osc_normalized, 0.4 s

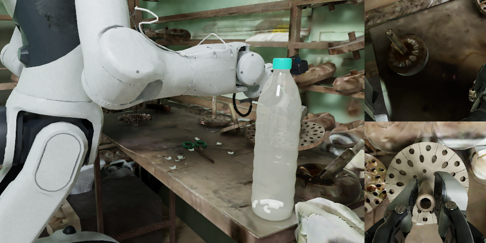R 483 -369 119, 83 -2 -56, -3 -100 -1, 17. L 356 347 208, 78 -22 -58, -27 -96 0, 120. Camera -205 -962 313, 48 85 -23, 87 -49 0

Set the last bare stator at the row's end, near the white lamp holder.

[0.085, -0.015, -0.133, 0.005, 0.007, -0.154, 1.00, 0.000, 0.000, 0.000, 0.000, 0.000, 0.000, -1.00]
